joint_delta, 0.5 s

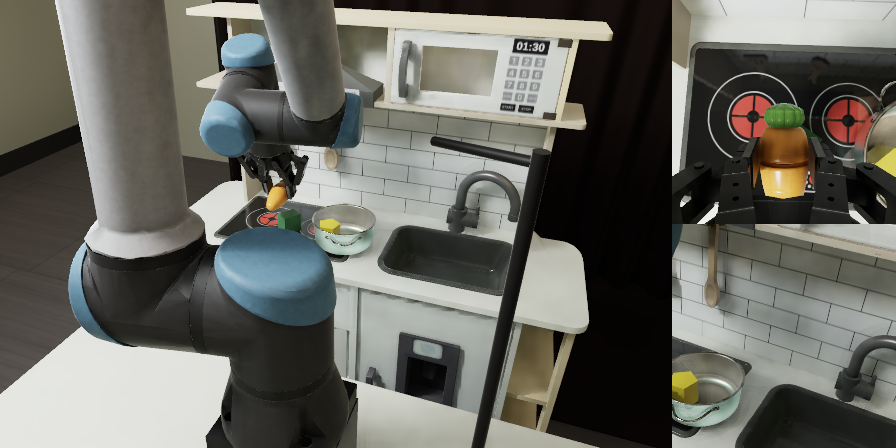R joints -169 -85 138 -162 -92 8, 418 207 94, 34 3 -94, 5 -100 -1, 35. Camera -379 -203 520, 82 30 -49, 35 -94 1

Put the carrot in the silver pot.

R452460516525497511465
